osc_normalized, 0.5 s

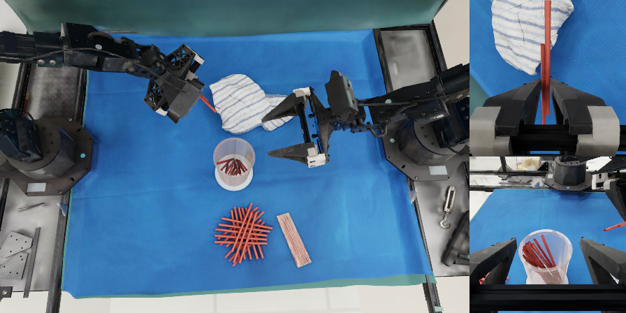R -36 -57 213, -9 97 -23, 100 9 -1, 67. L 114 101 136, 14 -47 -87, -62 65 -44, 8. Camera -271 28 795, 32 -2 -95, -4 -100 1

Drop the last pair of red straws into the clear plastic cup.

[0.019, -0.186, 0.096, 0.000, 0.000, 0.000, -0.99, -0.289, -0.164, 0.257, -0.440, 0.266, 0.231, 1.00]
